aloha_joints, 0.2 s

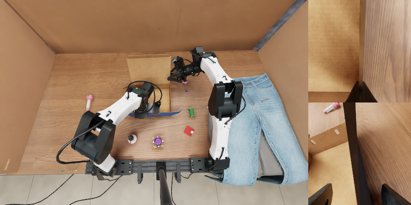R joints 5 138 117 -62 -61 -59, 471 -67 135, -1 88 -48, 91 -19 -36, 46. L joints -28 106 68 -53 0 62, 278 93 64, 0 0 -100, -100 2 0, 3. Camera 43 25 826, 36 0 -93, -3 -100 -1
[-0.496, 1.842, 1.184, -0.922, 0.006, 1.084, 0.03, 0.091, 2.417, 2.039, -1.085, -1.067, -1.022, 0.51]

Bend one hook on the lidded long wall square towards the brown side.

[-0.496, 1.849, 1.184, -0.925, 0.002, 1.077, 0.00, 0.069, 2.452, 2.110, -1.160, -1.082, -1.083, 0.50]
